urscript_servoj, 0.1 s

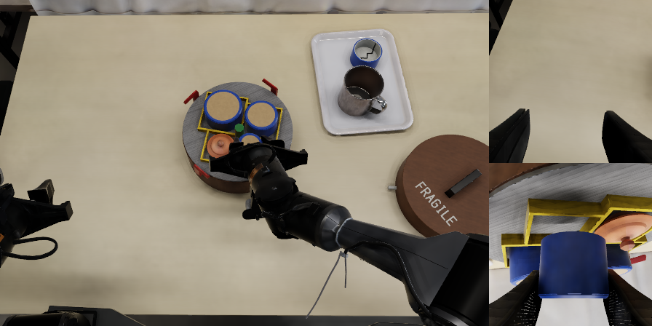R joints 54 100 -57 -76 28 -68, 332 -5 134, 71 22 -66, -17 97 15, 46. L joints 4 35 -35 2 49 -2, 198 322 245, 73 11 -68, 14 -99 -1, 55. Camera 8 -16 849, 37 3 -93, 3 -100 -1
servoj([0.9387, 1.7531, -0.9925, -1.3214, 0.4805, -1.1830]) # right
rq_move(138) # right
servoj([0.0775, 0.6143, -0.6190, 0.0311, 0.8525, -0.0391]) # left
rq_move(114) # left

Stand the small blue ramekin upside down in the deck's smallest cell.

servoj([0.9558, 1.8274, -1.0488, -1.3620, 0.5760, -1.2486]) # right
rq_move(165) # right
servoj([0.0757, 0.6136, -0.6181, 0.0327, 0.8517, -0.0410]) # left
rq_move(115) # left
